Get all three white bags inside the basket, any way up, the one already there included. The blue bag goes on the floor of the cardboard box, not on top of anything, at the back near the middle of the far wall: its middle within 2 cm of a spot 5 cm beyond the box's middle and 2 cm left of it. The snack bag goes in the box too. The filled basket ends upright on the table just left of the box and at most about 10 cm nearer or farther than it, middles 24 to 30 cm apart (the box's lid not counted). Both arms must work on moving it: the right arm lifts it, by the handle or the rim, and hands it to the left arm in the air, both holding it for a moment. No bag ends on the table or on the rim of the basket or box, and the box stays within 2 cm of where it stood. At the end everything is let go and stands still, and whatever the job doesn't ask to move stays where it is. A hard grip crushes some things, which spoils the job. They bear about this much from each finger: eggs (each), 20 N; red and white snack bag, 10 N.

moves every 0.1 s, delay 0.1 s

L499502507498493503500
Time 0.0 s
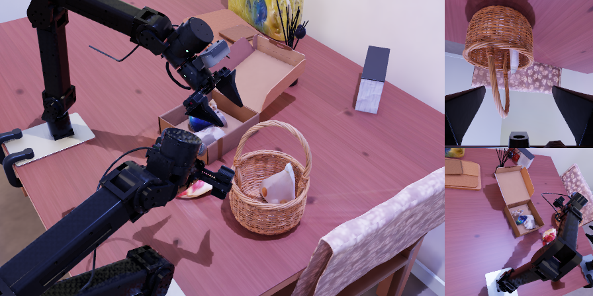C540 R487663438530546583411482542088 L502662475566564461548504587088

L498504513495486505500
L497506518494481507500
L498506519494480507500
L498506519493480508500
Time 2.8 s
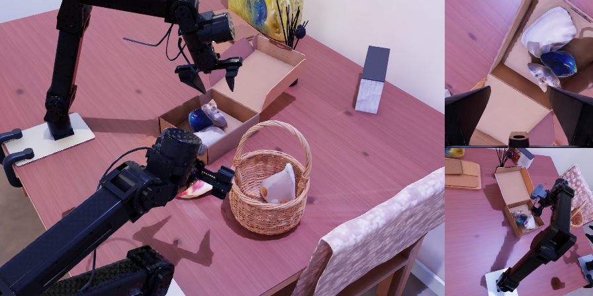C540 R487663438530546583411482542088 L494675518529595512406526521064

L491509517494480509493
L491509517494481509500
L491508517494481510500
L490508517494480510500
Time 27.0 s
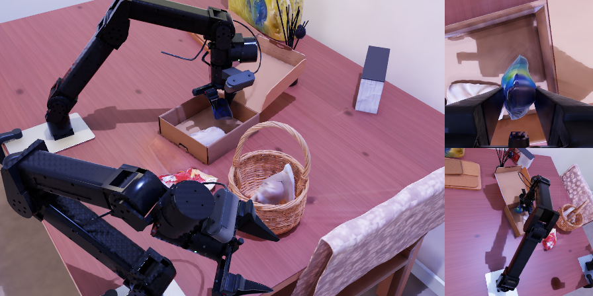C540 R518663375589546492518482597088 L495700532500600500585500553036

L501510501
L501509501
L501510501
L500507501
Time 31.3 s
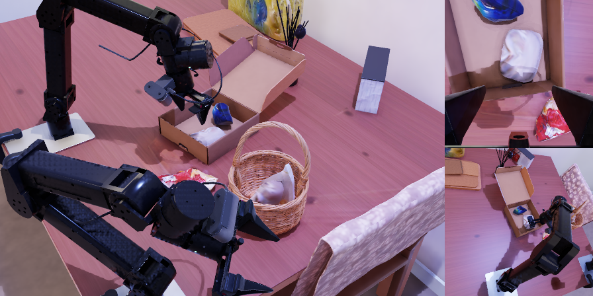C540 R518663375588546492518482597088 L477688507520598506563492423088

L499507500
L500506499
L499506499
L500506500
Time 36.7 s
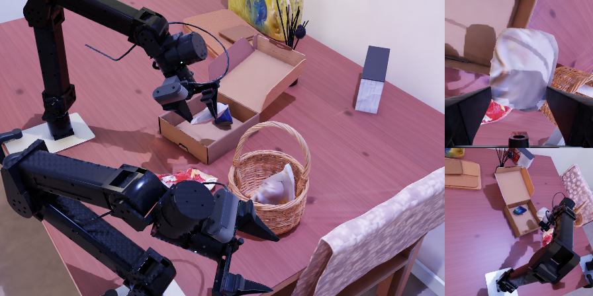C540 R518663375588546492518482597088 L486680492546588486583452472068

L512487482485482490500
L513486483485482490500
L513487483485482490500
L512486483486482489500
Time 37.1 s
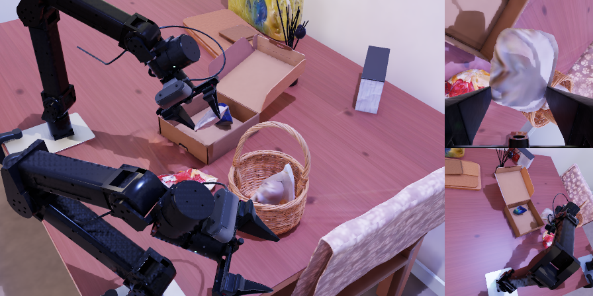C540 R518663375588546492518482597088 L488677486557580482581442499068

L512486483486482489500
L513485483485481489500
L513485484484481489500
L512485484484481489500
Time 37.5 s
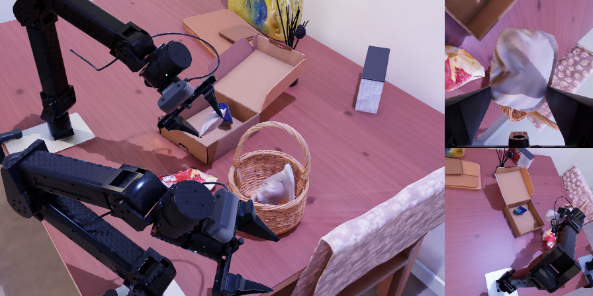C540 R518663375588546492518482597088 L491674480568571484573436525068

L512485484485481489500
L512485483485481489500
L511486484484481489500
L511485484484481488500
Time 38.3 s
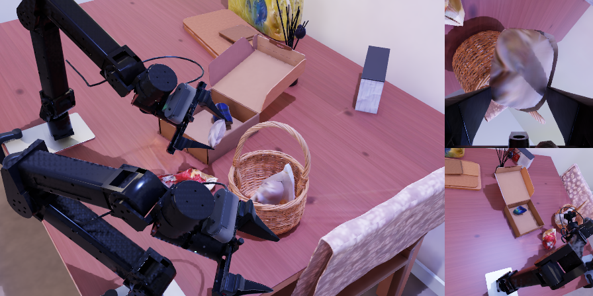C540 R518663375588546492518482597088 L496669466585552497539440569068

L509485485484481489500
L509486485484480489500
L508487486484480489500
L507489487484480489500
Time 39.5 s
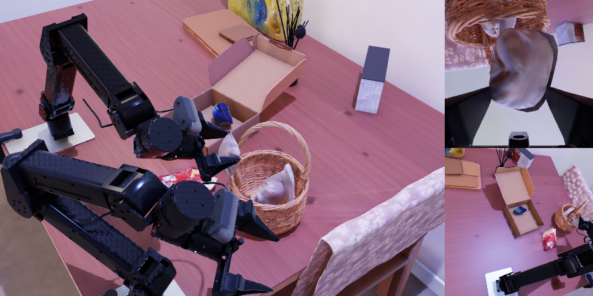C540 R518663375588546492518482597088 L503661446588532534469484594068

L512500496490483491500
L520505498492486493500
L524515502496491495500
L522522508501495497500
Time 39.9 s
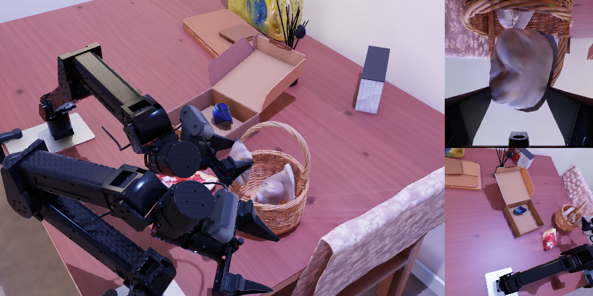C540 R518663375588546492518482597088 L509662442584531545453500588068

L515514505501497497500
L507513499501498497500
L501515496501499497500
L500519496501499497500
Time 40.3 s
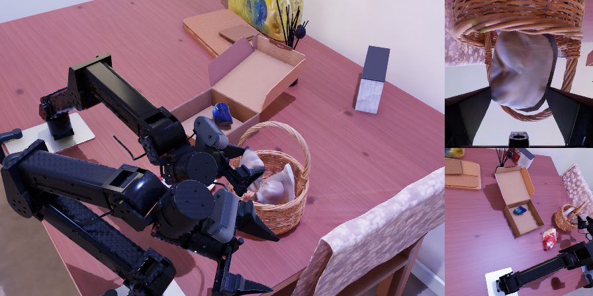C540 R518663375588546492518482597088 L514669444583530547450500587068

L500512497
L501515497
L502518497
L502520496
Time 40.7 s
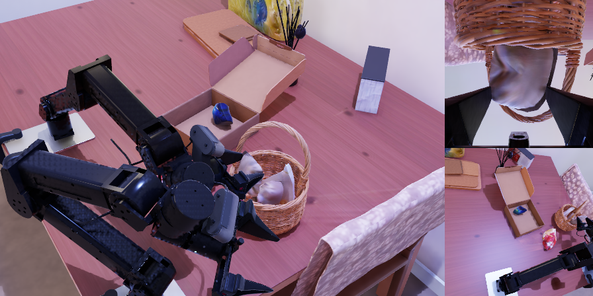C540 R518663375588546492518482597088 L513671443583526549449501586068

L502520497
L501519498
L501510499
L501505499499498497500
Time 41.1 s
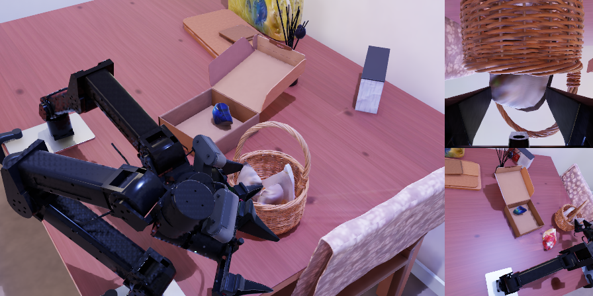C540 R518663375588546492518482597088 L513678442583530547451499587068

L501507499500498497500
L500504500
hold
hold
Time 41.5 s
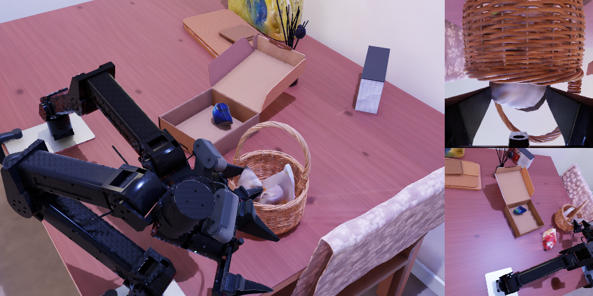C540 R518663375588546492518482597088 L513680442583530547451499587068

L500499501500499497514
L500499501500499497514
L501497501500499498509
L500496500
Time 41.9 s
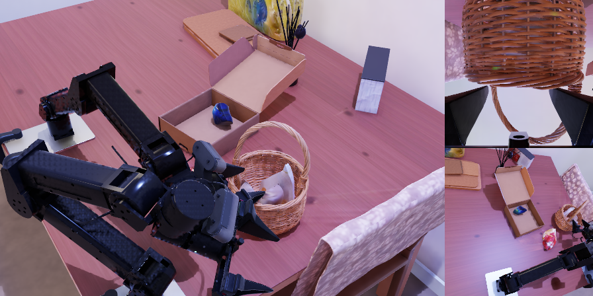C540 R518663375588546492518482597088 L513680442583529548450501587081

hold
L499503501
L500502500
hold
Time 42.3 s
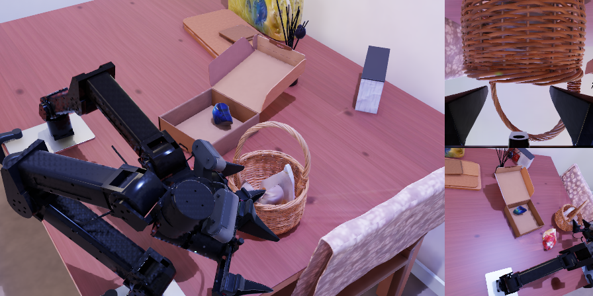C540 R518663375588546492518482597088 L513679442583528548450500587082

hold
hold
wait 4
R505497506505497506500 L500488502
R510494512510495512500 L500474505
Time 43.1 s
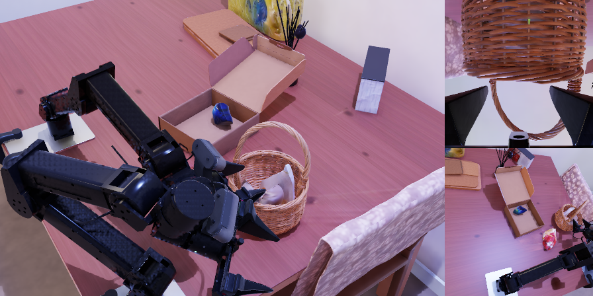C540 R518663375588547493517482597088 L513679442583528548450501587082

R512493515514495514500 L493471507500502505500
R510494516515495515500 L486474510500504509500
R510494517515495515500 L479490508500506515500
R511493519515494515500 L475503506499508518500
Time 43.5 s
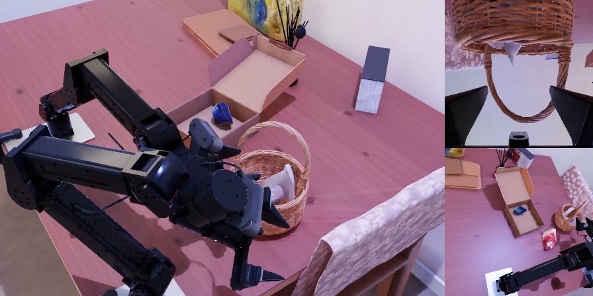C540 R523660380578562507516470594088 L510670445582534546453497588082

R510493519515494515500 L472511506499509520500
R509493520515494515500 L471511504498509520500
R507493523516494515500 L470509504499509520500
R506493524516494516500 L470509506499509520500
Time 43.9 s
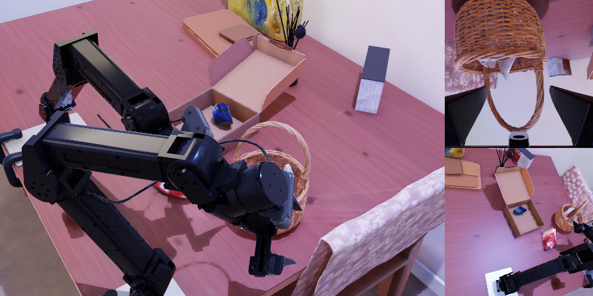C540 R528657386563573525516456589088 L500673447575554537464487592082

R505493526516494516500 L471510508499509520500
R504493528515494516500 L472510508499509520500
R502492531515494515500 L472510510499509520500
R502491531516494515500 L473510512498509520500
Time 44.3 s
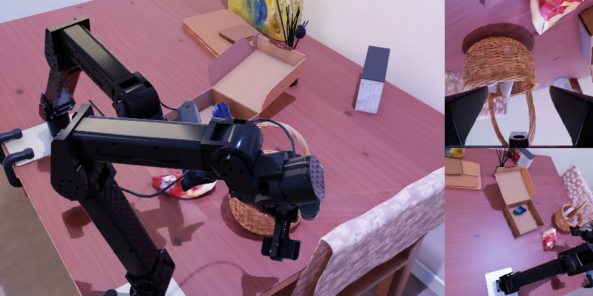C540 R531655396545578543519444581088 L489677450562573529478481596082

R501491533516494516500 L473510514495509519500
R500490535516494516500 L474510515493508519500
R498490538515494517462 L475510515492507519507
R497490538515495517462 L475510516491507519507
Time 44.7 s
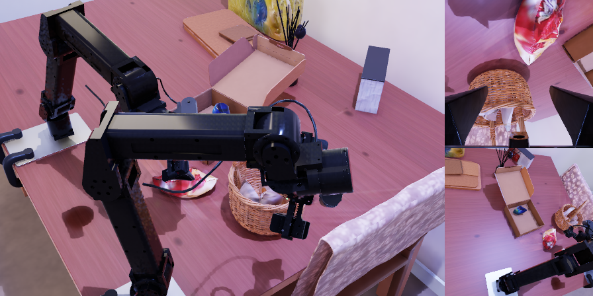C540 R532652408526576560525435571081 L478682456544588519492483598083

R497490540516495517476 L475511518491508519500
R497489540516495517495 L476510519491508518500
R497492526510497511500 L485505510494506511500
R497492525510497511500 L485505510494506511500
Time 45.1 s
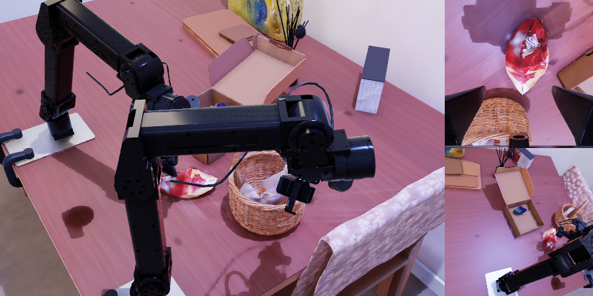C540 R532649422507567574534429562051 L470686463523597507501492600088

R498491530512496513500 L482507513493507514500
R498494525510496511500 L487505511494504511500
R498495521509497510500 L488506508495504509500
R498494522509497510500 L487508507495505509500
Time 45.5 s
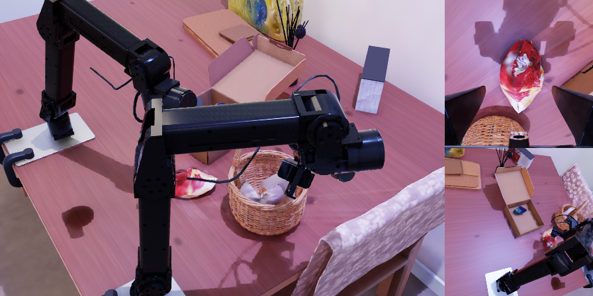C540 R532647431496559581540427555051 L465689468508600500507500600088

R497495524510497510500 L489509509495505509500
R498498519506499507500 L493510505496503505500
R498501514503500504500 L496510501498502502500
R499504511 L499508498
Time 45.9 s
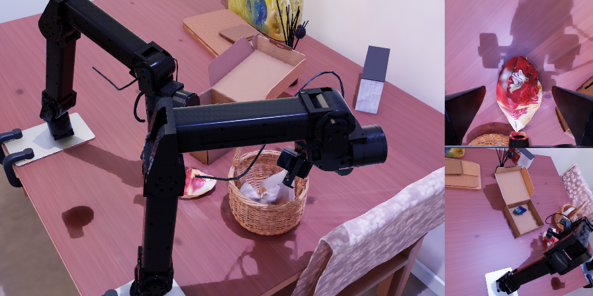C540 R532646438489552585545426551051 L461694471498600496510504599088

R499503509 L501506498
R499502509 L500506498
R498502508 L500506499
R498502508 L500506499
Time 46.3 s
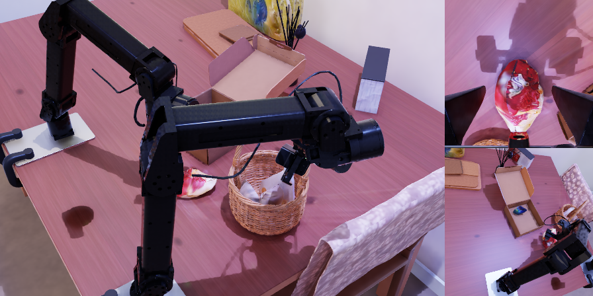C540 R531648441489551585545426550051 L461697471498600496511504599088

R499502507 L500506499
R499502505 L501503499
R499501502 L501500498
L501498498
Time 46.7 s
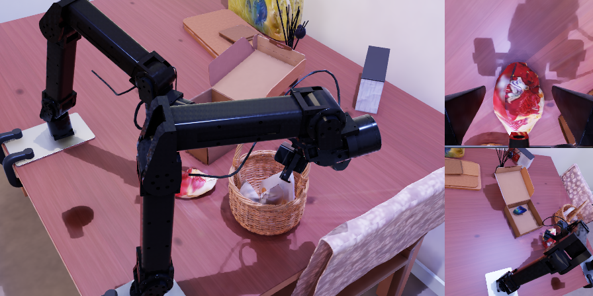C540 R531648444489551585545426550051 L460699471498600496511504599088

L500498499
L500498499
L500498499
L500498499
L500498499
hold
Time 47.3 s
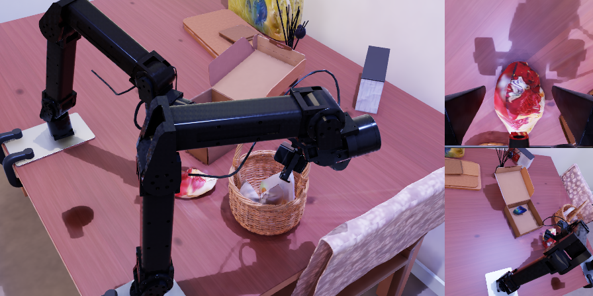C540 R531648444489551585546426550051 L460699471499600495511505599088

hold
hold
L501510498499499500500
L502520497
L502516498
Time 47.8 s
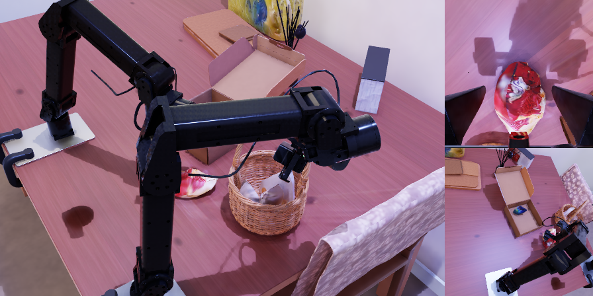C540 R531648444488551585546427550051 L461701471499600495511506599088

L503514498
L503514498
L501517498
L501511499
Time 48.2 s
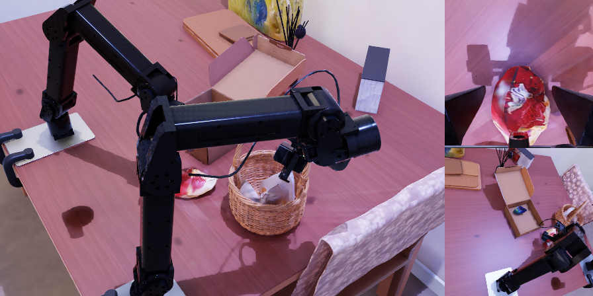C540 R531648444488551585546427550051 L461707470499600494511506599088

L504507498
L506505499
L506505499
L506504499
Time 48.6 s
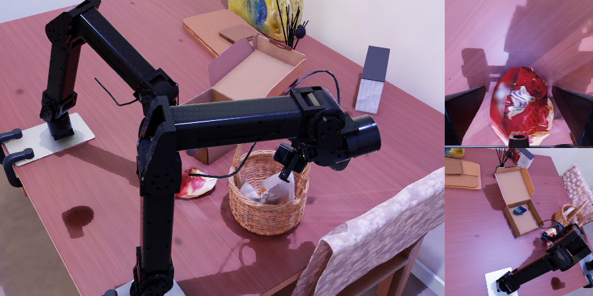C540 R531648444488551585546427550051 L462709469499600494511506599088

L507504499
L507504500
L505503501
L502501500
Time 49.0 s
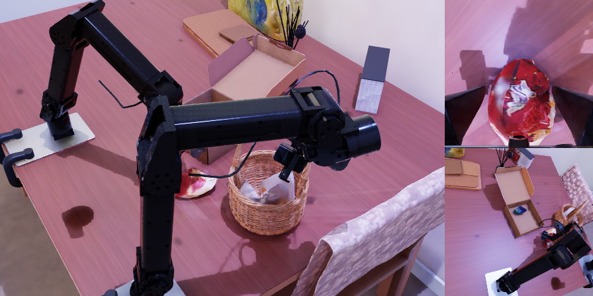C540 R531648444488551585546427550051 L465710469499600494511506599088

hold
L500501500501499500494
L499502501501499500494
hold
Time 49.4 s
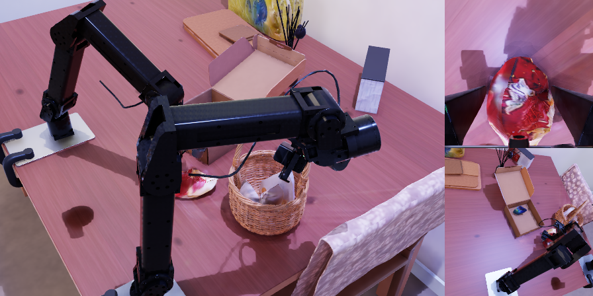C540 R531648444488551585546427550051 L465710469499600494511506599084

hold
hold
hold
hold
hold
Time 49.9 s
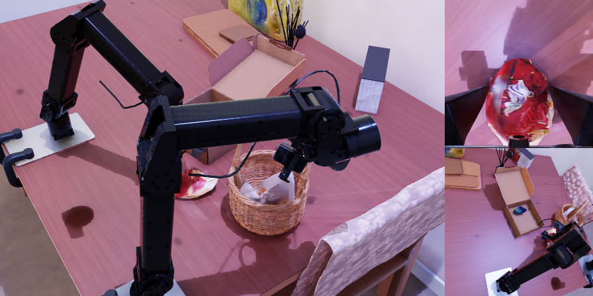C540 R531648444488551585546427550051 L465711469499600494510506599082

hold
hold
L501500500500500500495
L500500500500500500495
hold
L500500500500500500506
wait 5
L500494500
L500489500
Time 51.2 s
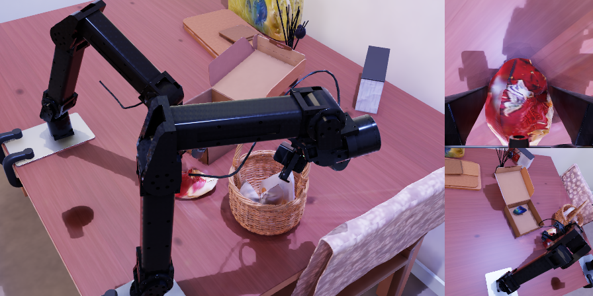C540 R531648444488551585546427550051 L465711469499600495510505599080

L500481500
L500476499
L500472500
L499470500
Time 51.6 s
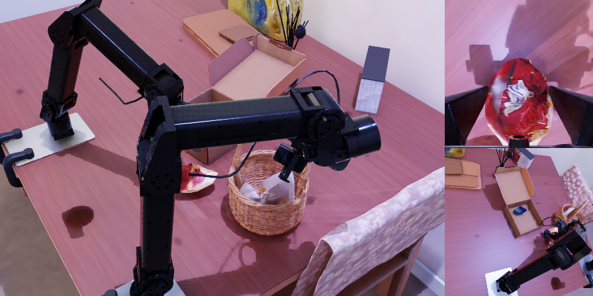C540 R531648444488551585546427550051 L465705469499600495510505599080

L499480501
L499491501
L499497501
L500498500
